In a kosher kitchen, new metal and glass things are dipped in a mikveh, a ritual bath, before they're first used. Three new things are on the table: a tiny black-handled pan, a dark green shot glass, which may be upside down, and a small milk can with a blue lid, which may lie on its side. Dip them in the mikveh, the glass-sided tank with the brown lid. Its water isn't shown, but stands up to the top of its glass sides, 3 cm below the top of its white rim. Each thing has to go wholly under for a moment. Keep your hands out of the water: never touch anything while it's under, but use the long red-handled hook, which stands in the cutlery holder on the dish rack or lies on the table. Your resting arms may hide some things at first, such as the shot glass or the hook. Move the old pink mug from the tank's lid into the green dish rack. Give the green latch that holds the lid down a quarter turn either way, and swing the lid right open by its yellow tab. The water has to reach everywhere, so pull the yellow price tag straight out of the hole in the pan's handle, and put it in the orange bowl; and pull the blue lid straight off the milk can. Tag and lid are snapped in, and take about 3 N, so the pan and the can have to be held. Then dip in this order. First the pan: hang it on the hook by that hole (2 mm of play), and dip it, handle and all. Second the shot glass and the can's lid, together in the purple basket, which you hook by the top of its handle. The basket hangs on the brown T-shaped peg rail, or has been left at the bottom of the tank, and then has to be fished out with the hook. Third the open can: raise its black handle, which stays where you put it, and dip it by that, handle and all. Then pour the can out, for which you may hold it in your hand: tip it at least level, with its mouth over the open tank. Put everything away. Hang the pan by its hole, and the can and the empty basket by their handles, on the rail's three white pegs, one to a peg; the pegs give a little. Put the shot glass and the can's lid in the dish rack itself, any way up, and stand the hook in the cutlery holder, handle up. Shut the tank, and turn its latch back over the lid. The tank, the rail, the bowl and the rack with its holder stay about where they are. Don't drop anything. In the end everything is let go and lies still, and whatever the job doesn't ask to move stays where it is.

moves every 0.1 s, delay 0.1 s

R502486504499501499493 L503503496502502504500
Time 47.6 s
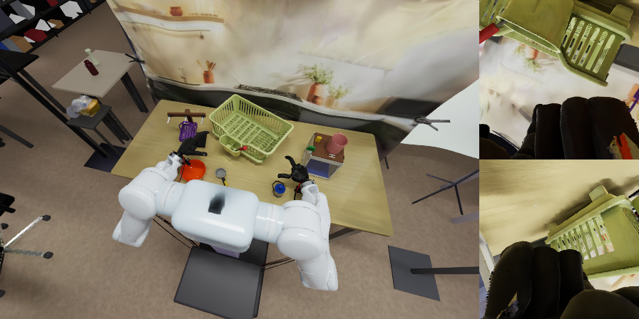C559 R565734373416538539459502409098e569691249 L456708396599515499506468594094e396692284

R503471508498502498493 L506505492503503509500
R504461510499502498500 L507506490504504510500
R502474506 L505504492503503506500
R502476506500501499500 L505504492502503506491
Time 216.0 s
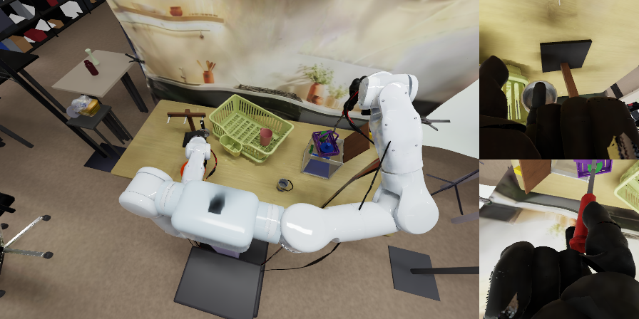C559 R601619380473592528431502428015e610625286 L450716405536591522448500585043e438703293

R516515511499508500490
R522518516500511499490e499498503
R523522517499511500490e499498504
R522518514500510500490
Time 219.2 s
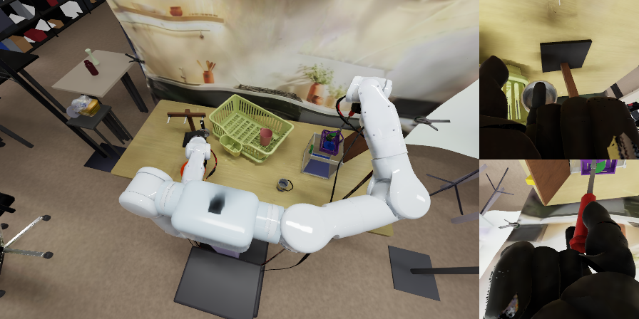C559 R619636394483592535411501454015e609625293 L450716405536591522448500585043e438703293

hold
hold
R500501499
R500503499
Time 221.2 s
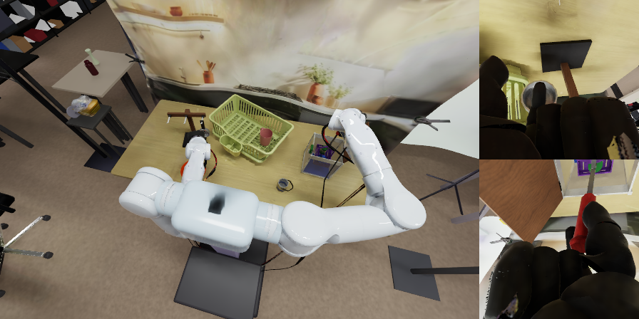C559 R620668394484592536411502454015e610635286 L450716405536591522448500585043e438703293

R500511498e499509500
R499510500
R499511500
R498508500
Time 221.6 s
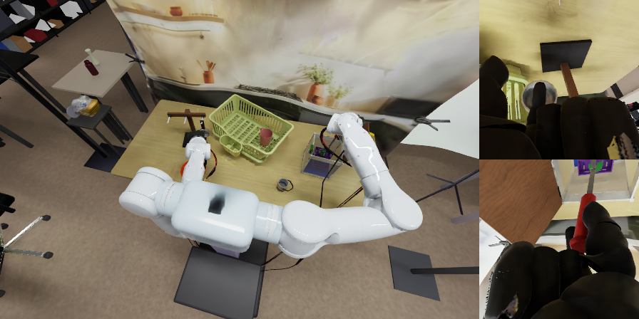C559 R620673394484592536411502455015e610637285 L450716405536591522448500585043e438703293

R498507500
R498507500
R499508500
R499508500
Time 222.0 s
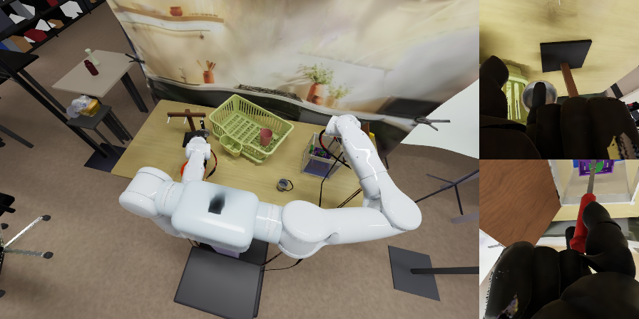C559 R620676394484592536411502455015e610638285 L450716405536591522448500585043e438703293

R499505499
R499502499
hold
hold
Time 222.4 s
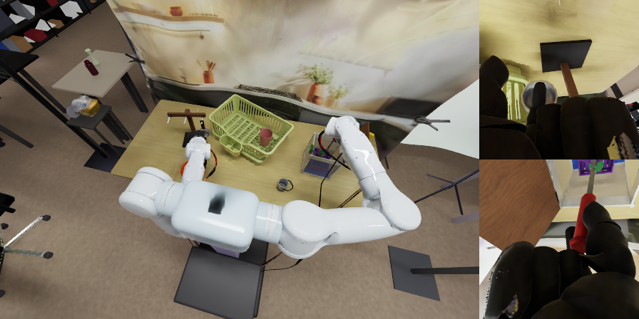C559 R620677394484592536411502454015e610639285 L450716405536591522448500585043e438703293

R499499500
R499497500
R500492500
R500488500
R500480501
R500473501
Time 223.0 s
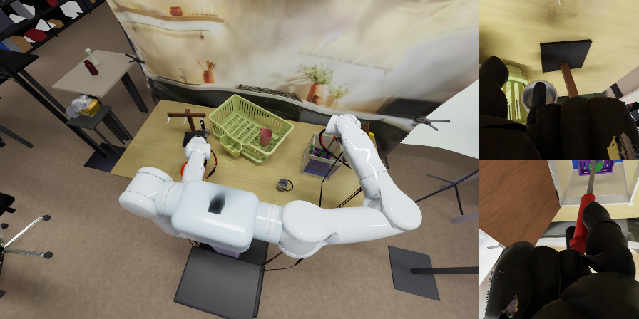C559 R620673393483592535411501455015e610637285 L450716405536591522448500585043e438703293

R500466501
R500464501
R500460502e498497509
R500458502e498497511
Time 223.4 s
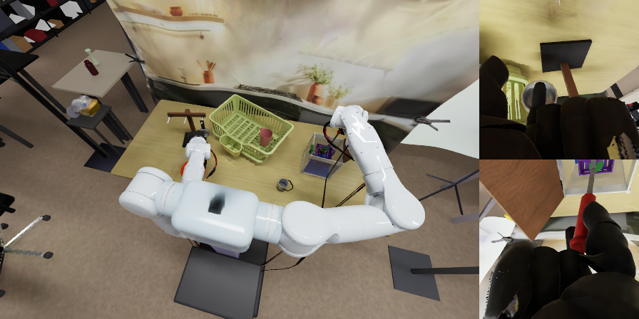C559 R620660393484592535411502454015e610634287 L450716405536591522448500585043e438703293

R500458502
R501457500
R501457499501498500490
R500457499501497500490
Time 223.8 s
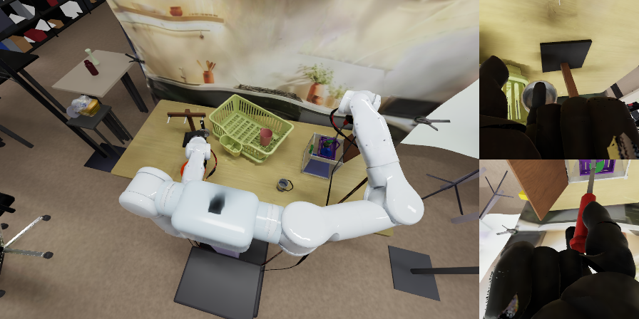C559 R619646393483592535411501454015e609632291 L450716405536591522448500585043e438703293

R497460497501495500490
R494462495501492500490
R489469493501490500490
R484474492501488500490
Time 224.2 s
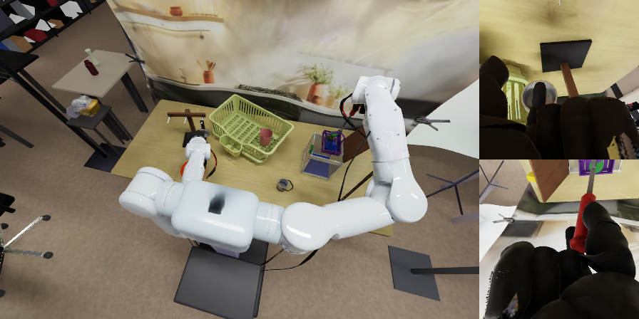C559 R617631391480592533416502445015e609628292 L450716405536591522448500585043e438703293

R476482491501486500490
R471486490501485500490
R468493491501485499490
R467498491501486499490
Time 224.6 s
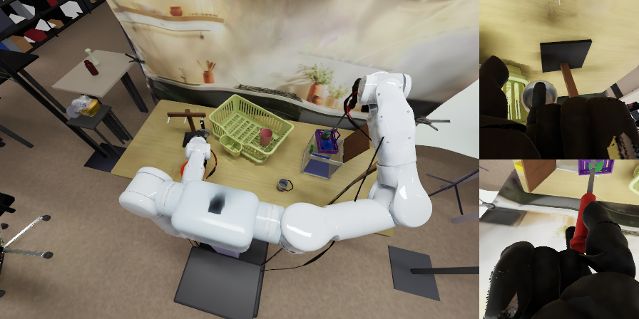C559 R605624387473592529431502427015e610627289 L450716405536591522448500585043e438703293

R474500493500489500490
R475501494500489500490
R470502493500488500490
R472502493500489499490
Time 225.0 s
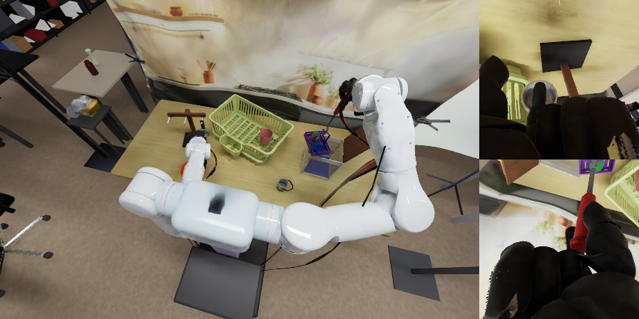C559 R594624385468592524443502418015e610628287 L450716405536591522448500585043e438703293

R471502494500488499490
R468503493500487500490
R470503493501488500490e501499495
R470503493501488499490
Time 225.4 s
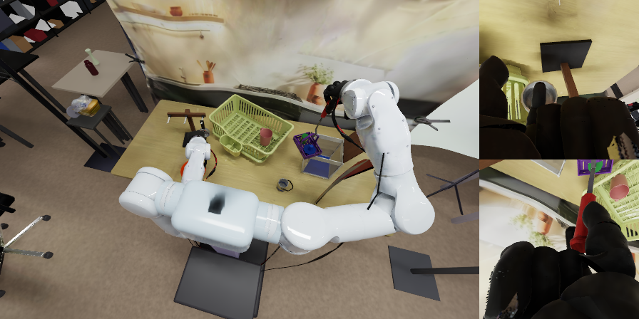C559 R581626382464592518459502409015e610628286 L450716405536591522448500585043e438703293

R468503492500488499490
R470503493500488500490
R469503494500488500490
R467503493500487500490
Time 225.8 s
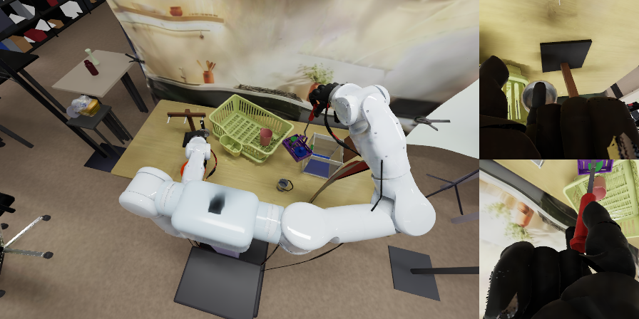C559 R569627379462592512475502403015e610628285 L450716405536591522448500585043e438703293

R468503494500487499490
R469503494500488499490
R466503493500487500490
R469503493500488500490
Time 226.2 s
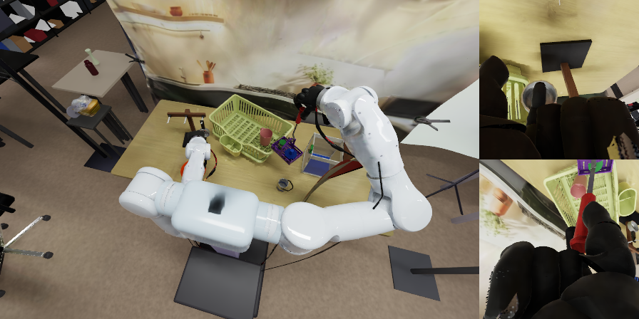C559 R554629376461592503496502400015e610629289 L450716405536591522448500585043e438703293

R469503493500488500490
R466503493501486500490
R469503493501487500490
R469504493500488500490e495507517
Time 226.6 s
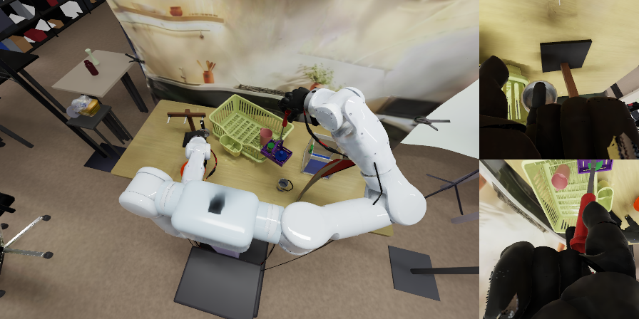C559 R541630374461592497514502401015e609630293 L450716405536591522448500585043e438703293

R466504493500487500490e493508521
R469504494500488500490
R470504494500488500490
R467506493500487500490
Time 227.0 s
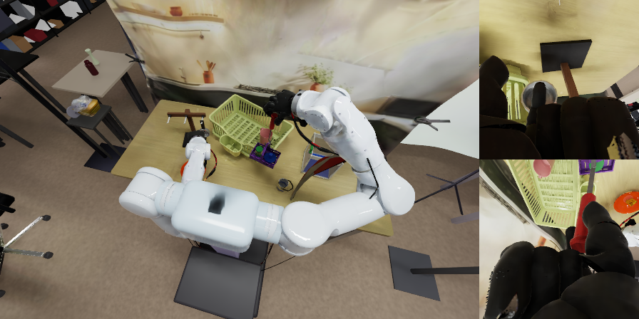C559 R528631371462592490531503405015e606632300 L450716405536591522448500585043e438703293

R471507494499489500490
R472509495499490500490
R469512496500489500490
R476511498500492500490
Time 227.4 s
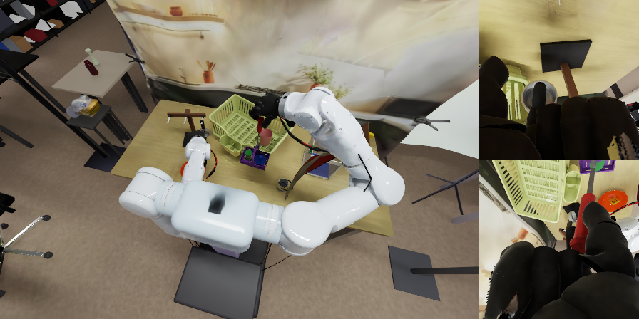C559 R516635369464592484546503411015e603633307 L450716405536591522448500585043e438703293

R478515499499493500490
R475520500500492500490
R479518500499494500490
R481521501499495500490
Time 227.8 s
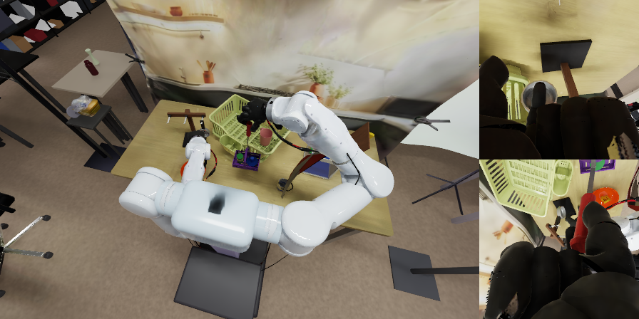C559 R508640369466592481553502415015e600636312 L450716405536591522448500585043e438703293

R480526504500495500490
R482527502499495500490e491518510
R483528502499495500490e490519508
R482530503499494500490
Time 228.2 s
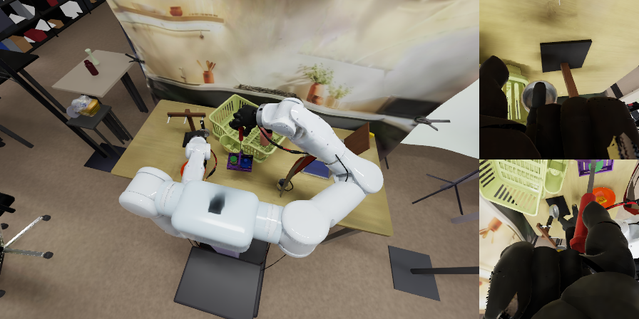C559 R500651371467592479559503420015e596642316 L450716405536591522448500585043e438703293

R483531504499494500490
R484531505499494500490
R483533504499494500490
R484532504499494500490
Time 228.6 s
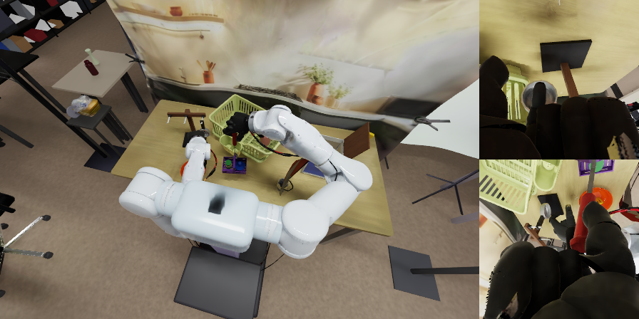C559 R493662373469592477565503424015e593647318 L450716405536591522448500585043e438703293

R484532503498493500490
R484533503499493500490
R486528502499494500490
R488529502499494500490
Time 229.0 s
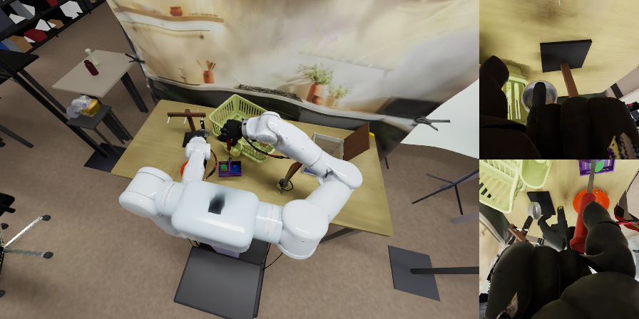C559 R487674374472592474573503431015e589653320 L450716405536591522448500585043e438703293

R488530503499494500490e488518502
R492522500498496500490e491515501
R494518500
R495518502500498500490
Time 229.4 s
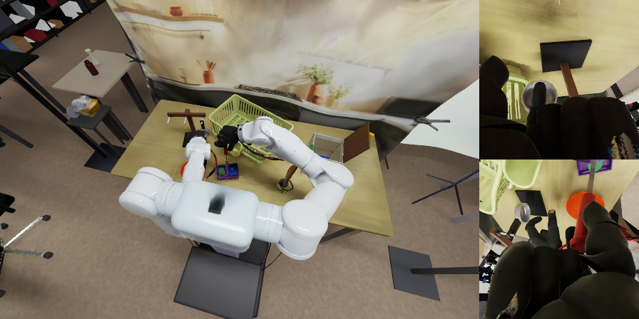C559 R483684376473592472577503436015e585659321 L450716405536591522448500585043e438703293

R496517499
R498514500
R499512500
R499512499
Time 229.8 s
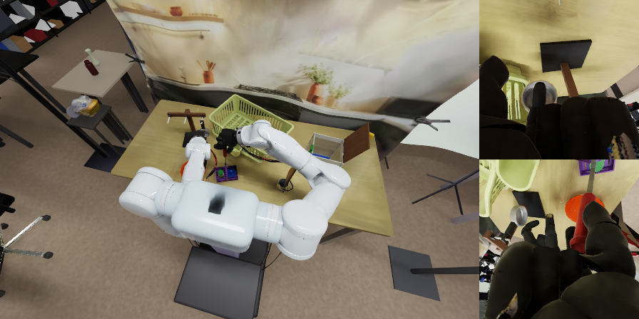C559 R482690376474592471578502438015e584661321 L450716405536591522448500585043e438703293

R499507499
R499506499
R499507500
R500509500500499500490
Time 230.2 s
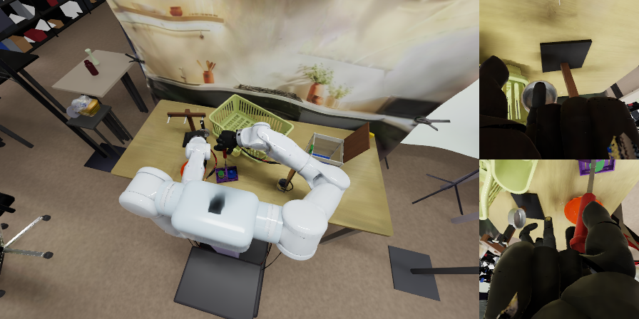C559 R481693376474592471578502438015e584662320 L450716405536591522448500585043e438703293

R500508499
R501507499
R501505500
R501504500
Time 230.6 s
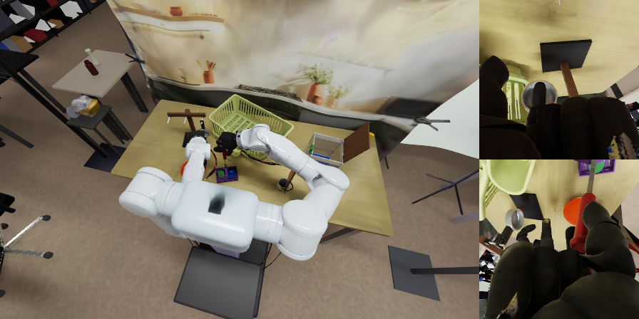C559 R481695375474592471579503438015e584663320 L450716405536591522448500585043e438703293

R501503500
R501502500
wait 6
R507501501499499500490 L507508489500502501500
R513501503499498500490 L514516478499504502500
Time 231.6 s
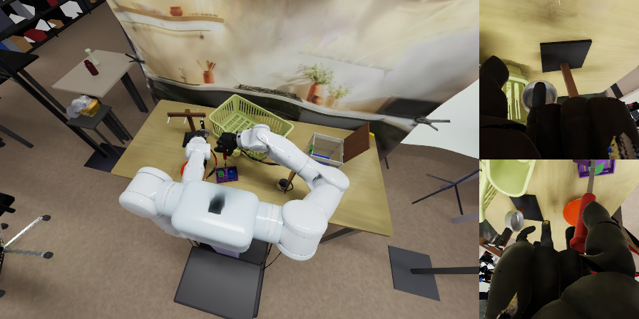C559 R482696375474592470579502439015e584663319 L450716405536591522448500586043e438702292

R514499505 L516518475498504502500
R514497505500499501490 L516517475498504502500
R514498504499498501490 L516518473499505502500
R513499505499498500490 L515518475499504501500
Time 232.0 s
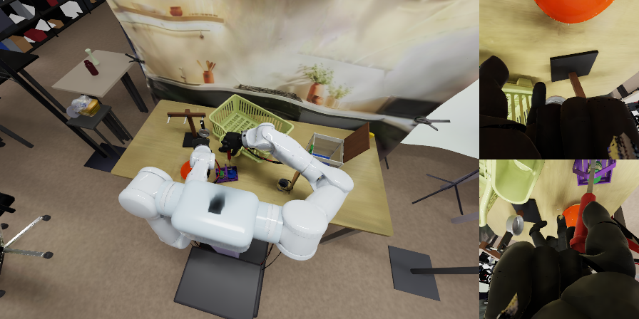C559 R488696376475592468581502441015e587662317 L456723395534592519453499588043e436701282

R507498503 L515518474498504502506
R502497502 L516518473498505502506
R500498501 L516518474498505502500
R501486501 L515518474498504502500
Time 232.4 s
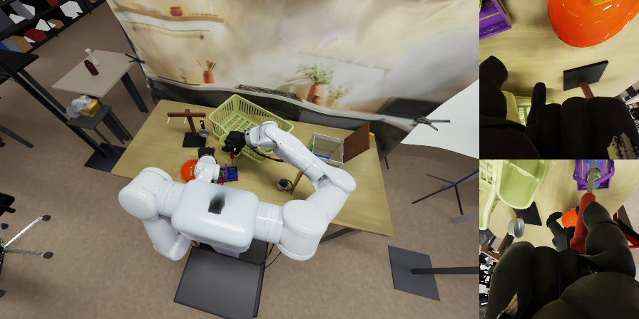C559 R490696377476591468582501442015e588661317 L462730385533593515459500591044e434698273

R502475501 L516519473498504502500
R502472502 L515518475498504502500
R513477496501502501490 L509511485499503501500
R525479490501503501490 L503504495
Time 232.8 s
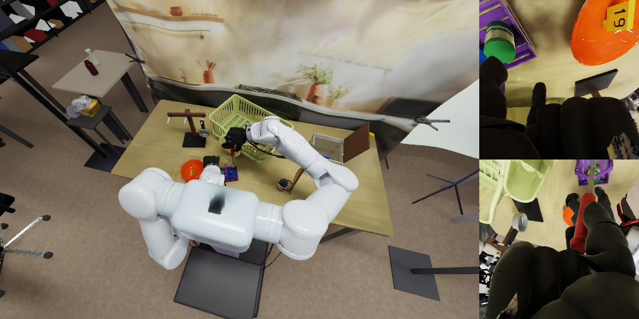C559 R492689377475591467581501442015e590658317 L467736376531594512463500593044e433695267

R525483491501503500490
R524486490501503500490
R528488487500504500490
R532488486500504500490
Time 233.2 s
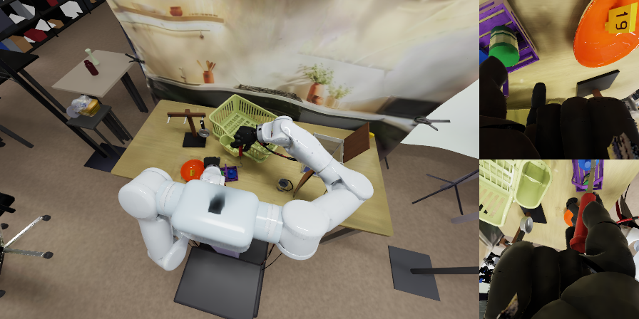C559 R503683373473591469578502438015e597654309 L468737375531594512464500593044e432695266

R520492490e511498480
R519492490501503500490e510499480
R525490487500504500490
R532488487500504500490
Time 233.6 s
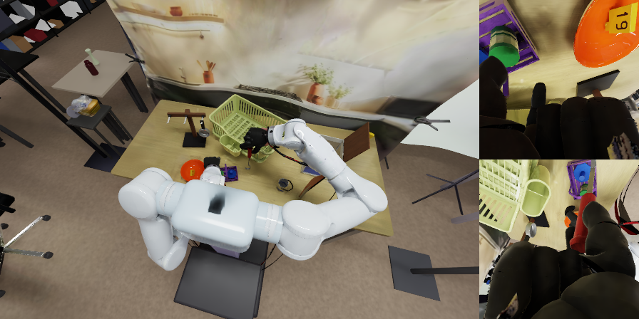C559 R515679368472591470574501433015e604651298 L468737375531594512464500593044e432695266

R521491491
R521492491501503500490
R525490487501504500490
R531489486500504500490
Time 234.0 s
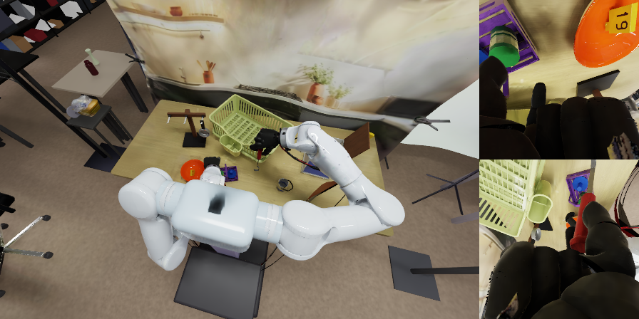C559 R524676364471591472572501430015e608647288 L468737375531594512464500593044e432695266

R520492490
R521492491500503500490
R526490487500504500490
R532489487501504500490
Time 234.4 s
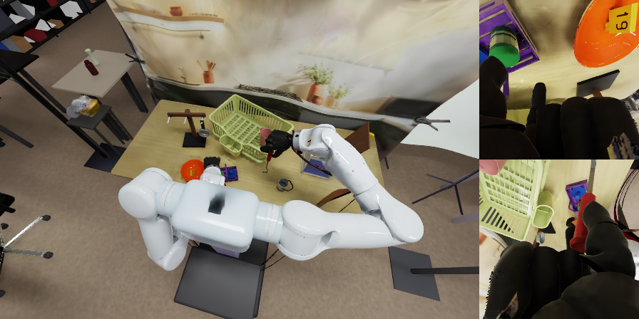C559 R535673359469591473568501427015e611640277 L468737375531594512464500593044e432695266

R520492491
R520493491500503500490
R526491488500504500490
R532489486500505499490
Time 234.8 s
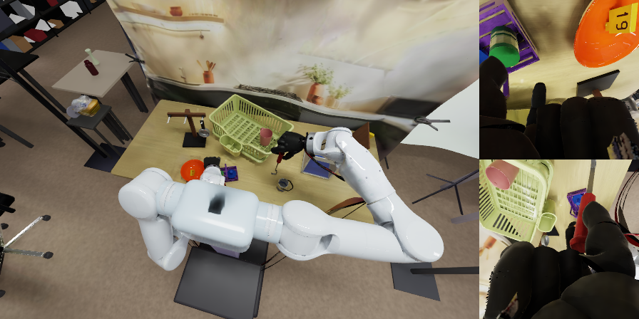C559 R545669355468591475565502424015e611633265 L468737375531594512464500593044e432695266

R520492491
R522495492500503500490
R528494489500504501490
R532496489500505500490
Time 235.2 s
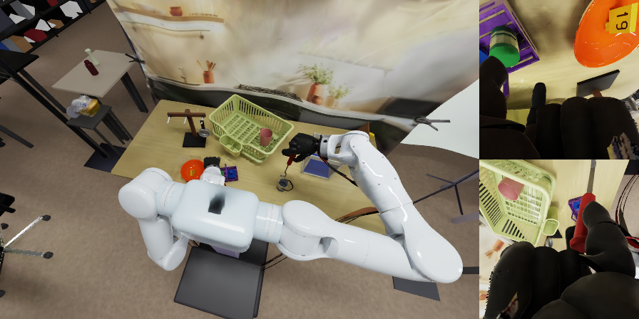C559 R558666350467591476561502421015e609626254 L468737375531594512464500593044e432695266

R530504491500504500490
R532510492500505500490
R522509494500504500490e494486490
R517515497500503500490e497490496
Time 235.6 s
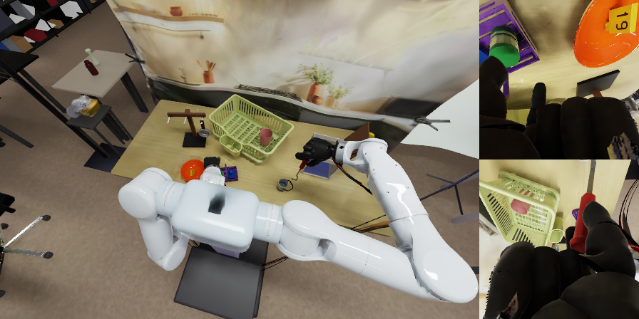C559 R569668346466591479556502417015e606621247 L468737375531594512464500593044e432695266

R518525499499502500490
R516523499499503501490
R511525502
R510531504500502500490
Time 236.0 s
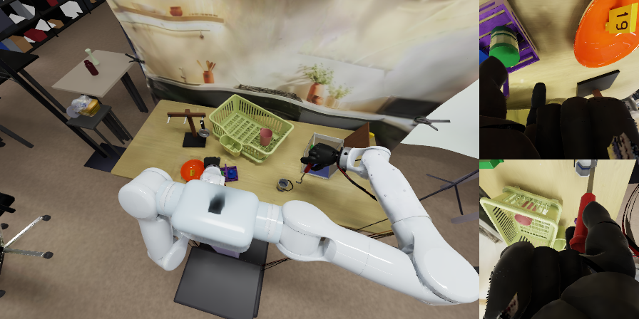C559 R575677346465592480554502416015e606620247 L468737375531594512464500593044e432695266

R510535504
R505522502
R505522502499502501490
R507527504
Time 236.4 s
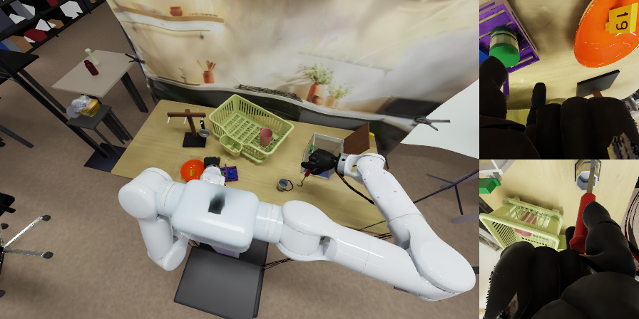C559 R579689348465592481552502415015e607623250 L468737375531594512464500593044e432695266

R507530503
R506524503500501501490
R504519502
R501516501
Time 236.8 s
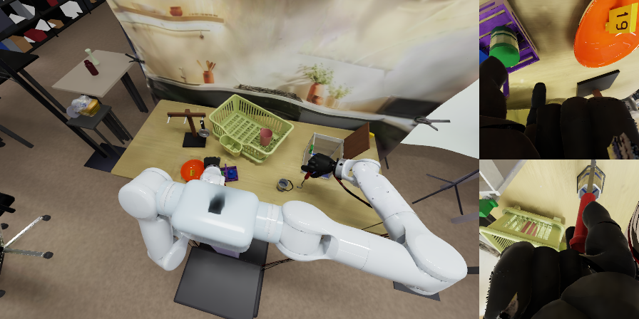C559 R582699349465592481551502414015e608625253 L468737375531594512464500593044e432695266

R500513501
R500510501
R500508501
R500507501
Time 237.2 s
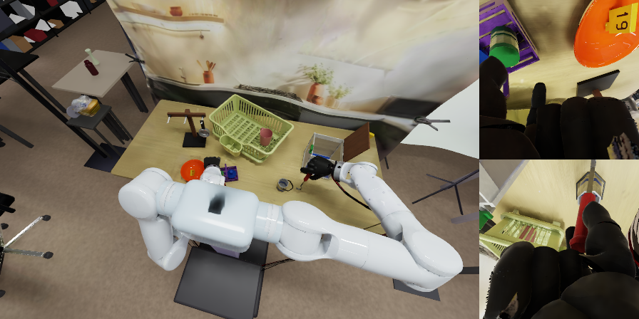C559 R582703349465591480551501414015e609627254 L468737375531594512464500593045e432695266

R500507501
R500507502
R499507501500501500490
R499504501
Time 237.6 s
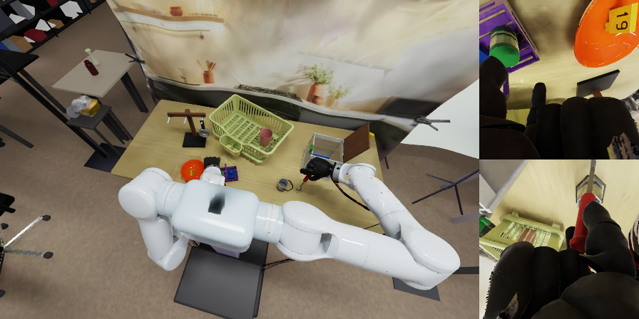C559 R583706349465591481551501414015e609628255 L468737375531594512464500593045e432695266

hold
R498499501
R498499501
R498499501
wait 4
